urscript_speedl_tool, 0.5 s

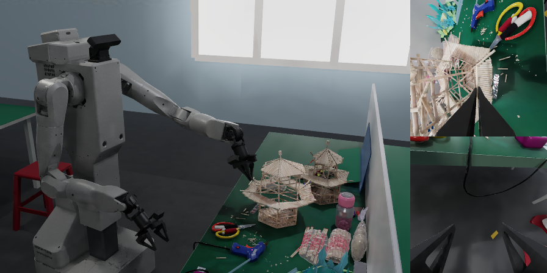R -183 982 1414, 65 62 -43, -47 -11 -87, 89. L 197 776 1599, 32 77 -55, -76 56 33, 3. Base. Camera 941, 0 34 94, 100 0 0

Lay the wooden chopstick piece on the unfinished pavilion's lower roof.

speedl(in_tool([0.000, 0.000, 0.000, 0.00, 0.00, 0.00]), a=5) # right
rq_move(2) # right
speedl(in_tool([-0.007, -0.002, 0.013, 0.02, 0.00, 0.01]), a=5) # left
rq_move(252) # left
set_base([0.000, 0.000, 0.000])
